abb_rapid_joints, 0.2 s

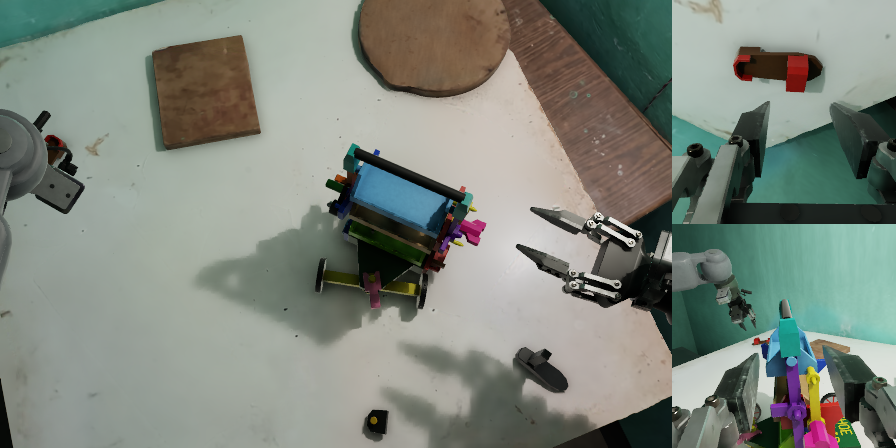R joints -43 17 -16 111 63 19 -31, 426 -70 252, 38 93 0, 93 -38 1, 48. L joints 25 -26 2 -81 51 -19 73, 538 623 94, 34 39 -86, -88 44 -15, 44. Camera 183 140 922, 33 2 -94, 6 -100 0
T_ROB_R: MoveAbsJ [-42.5,16.8,-15.6,111.5,63.3,19.2,-31.2], vmax, fine, tool0;
T_ROB_R: g_MoveTo 47.8;
T_ROB_L: MoveAbsJ [25.0,-26.2,1.9,-80.7,51.3,-18.8,72.7], vmax, fine, tool0;
T_ROB_L: g_MoveTo 43.6;

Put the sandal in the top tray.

T_ROB_L: MoveAbsJ [22.6,-28.2,3.1,-79.0,52.9,-19.8,75.7], vmax, fine, tool0;
T_ROB_L: g_MoveTo 44.4;
